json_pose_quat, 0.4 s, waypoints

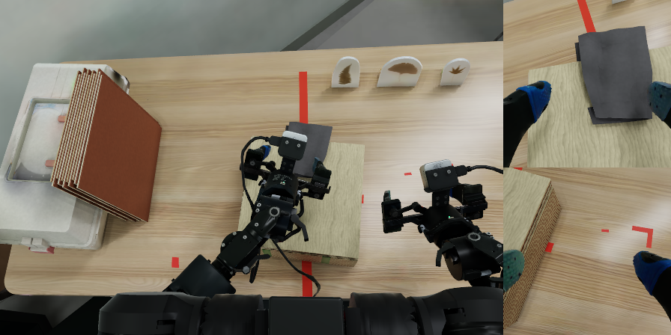R 266 -207 149, 73 14 -67, 18 -98 0, 94. L 347 16 133, 80 -15 -59, -26 -96 -11, 88. Camera 1 5 928, 37 10 -92, 2 -99 -11
{"right": {"position": [0.266, -0.207, 0.149], "rotation": [0.038, -0.911, -0.083, -0.403], "gripper": 0.094}, "left": {"position": [0.347, 0.016, 0.133], "rotation": [0.010, 0.880, -0.141, 0.454], "gripper": 0.088}}

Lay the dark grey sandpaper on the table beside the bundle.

{"right": {"position": [0.266, -0.204, 0.149], "rotation": [0.040, -0.910, -0.083, -0.404], "gripper": 0.095}, "left": {"position": [0.325, 0.042, 0.136], "rotation": [-0.026, 0.812, -0.276, 0.514], "gripper": 0.079}}
